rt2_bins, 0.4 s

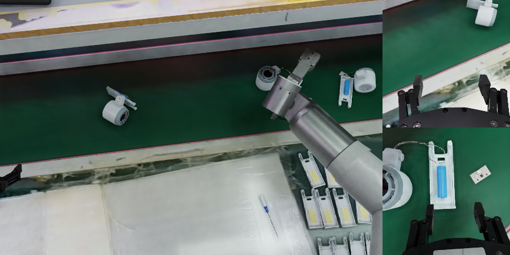R 629 -314 61, 42 -39 -82, -67 -74 0, 49. L 468 421 228, 75 -33 -57, -41 -91 -1, 70. Camera 125 50 1036, 42 -6 -91, -15 -99 0

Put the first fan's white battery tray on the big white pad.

0 135 130 120 128 128 128 77 128 128 128 128 128 128 0
